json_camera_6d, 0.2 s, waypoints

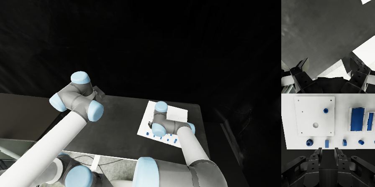R 116 280 942, -2 71 71, 95 23 -20, 27. L -291 122 794, -3 68 73, 71 53 -47, 85. Camera 964, 3 -70 -71
{"right": {"position": [0.116, 0.280, 0.942], "rotation": [0.301, -0.671, 0.678, 0.953, 0.230, -0.196], "gripper": 0.027}, "left": {"position": [-0.291, 0.122, 0.794], "rotation": [0.702, -0.505, 0.502, 0.712, 0.526, -0.466], "gripper": 0.085}}

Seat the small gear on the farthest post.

{"right": {"position": [0.063, 0.287, 0.973], "rotation": [0.301, -0.673, 0.676, 0.953, 0.229, -0.197], "gripper": 0.027}, "left": {"position": [-0.291, 0.122, 0.794], "rotation": [0.702, -0.505, 0.503, 0.712, 0.526, -0.466], "gripper": 0.085}}
